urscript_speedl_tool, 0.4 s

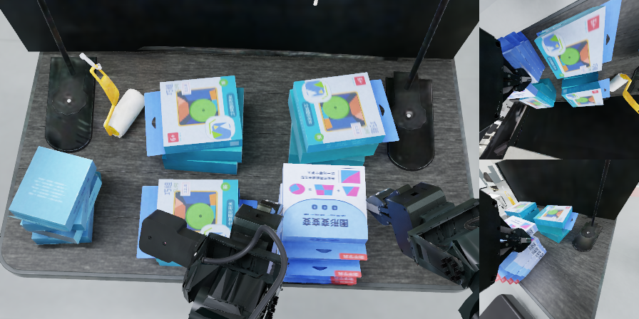R 191 775 297, -34 76 55, 32 64 -69, 0. L 46 776 287, 29 66 69, 19 -75 64, 0. Camera 907, 0 91 42, 100 0 0

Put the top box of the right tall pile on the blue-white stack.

speedl(in_tool([0.003, 0.030, 0.031, 0.00, 0.00, 0.00]), a=5) # right
rq_move(255) # right
speedl(in_tool([0.003, -0.035, 0.025, 0.00, 0.00, 0.00]), a=5) # left
rq_move(255) # left
